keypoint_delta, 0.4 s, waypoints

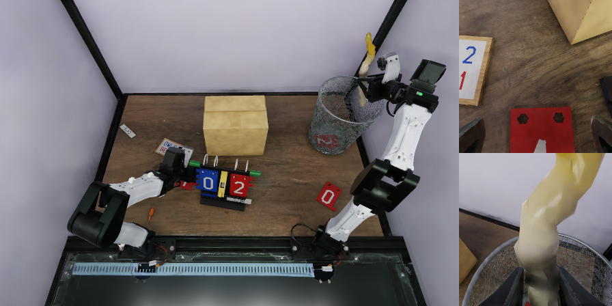R 435 590 633, -35 40 85, 93 1 38, 25. L -179 911 487, 22 75 62, 94 0 -34, 81. Camera 959, -1 86 52, 100 1 0

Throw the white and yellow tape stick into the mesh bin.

R503540508519484514473484496 L500500500504500499496500502
